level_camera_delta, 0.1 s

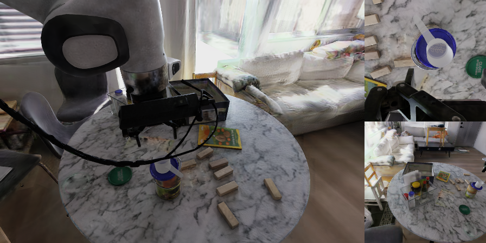R -59 325 372, 6 99 11, -97 8 -24, 89. Camera 569, 1 58 82, 100 -1 0

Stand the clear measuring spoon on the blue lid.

R504501499499501500501
